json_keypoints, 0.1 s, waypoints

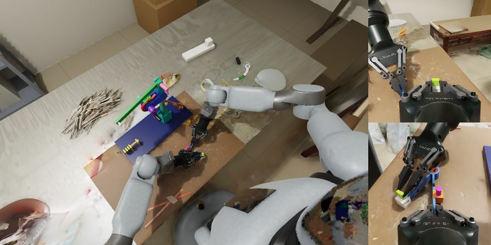R 384 -81 14, -28 64 -71, 92 40 0, 5. L 314 -88 43, -16 -85 -50, -98 18 0, 16. Camera 138 129 960, 36 -24 -90, -55 -83 0
{"right": {"points": [417.5, -158.3, 99.8, 372.2, -86.2, 14.4, 395.1, -76.2, 14.3]}, "left": {"points": [333.5, 13.7, 103.0, 296.4, -85.0, 43.0, 331.8, -91.6, 42.8]}}

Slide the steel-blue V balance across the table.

{"right": {"points": [417.4, -158.2, 99.9, 374.4, -85.2, 14.4, 392.8, -77.2, 14.3]}, "left": {"points": [333.4, 14.0, 109.3, 304.2, -86.4, 49.5, 323.8, -90.1, 49.5]}}
